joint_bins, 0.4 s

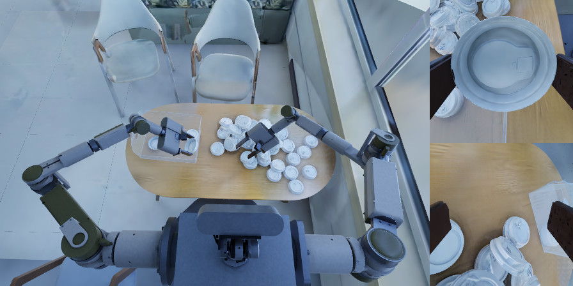R joints -21 68 -59 -49 -69 31, 483 -89 129, -32 71 -63, 32 71 63, 84. L joints 11 39 -103 -109 53 49, 463 177 227, 0 -63 -78, -100 2 -2, 81. Camera -18 35 1268, 43 2 -90, 3 -100 -1

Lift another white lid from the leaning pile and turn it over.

132 139 126 88 122 176 255 126 128 128 143 141 118 124
